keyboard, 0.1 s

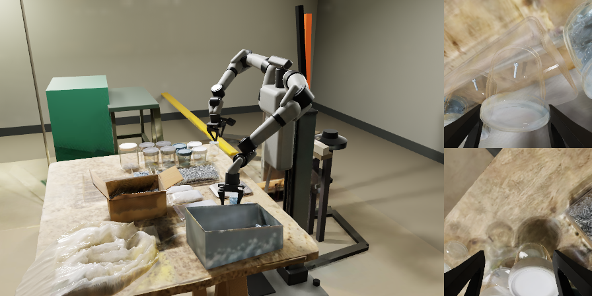R -23 675 2016, 11 99 0, -42 5 -91, 60. L 33 754 1388, -7 94 -32, 98 1 -17, 54. Camera 831, 0 34 94, 100 0 0

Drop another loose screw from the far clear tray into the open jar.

L> d1 x8
